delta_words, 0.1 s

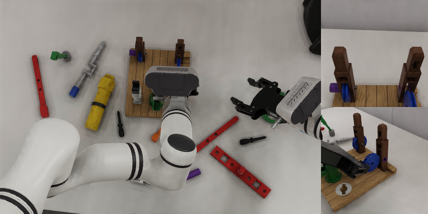R 191 960 309, -59 62 52, 66 0 75, 54. L 40 971 350, 5 71 70, 100 0 -7, 8. Camera 1018, 0 96 28, 100 0 0

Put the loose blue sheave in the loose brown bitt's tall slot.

R right 0 open 1 L right 1 away 5 tipaway 0 close 8
